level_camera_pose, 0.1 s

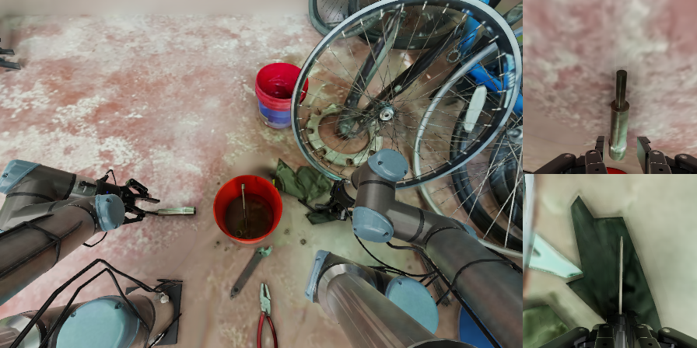R 255 715 234, -11 99 1, -11 -1 -99, 15. L -312 674 213, 63 78 4, -6 0 100, 38. Camera 743, 3 89 45, 100 -3 0
R564679308489599501489499401015 L422668303563578504494500600038

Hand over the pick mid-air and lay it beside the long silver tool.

R563674309489599501489500401000
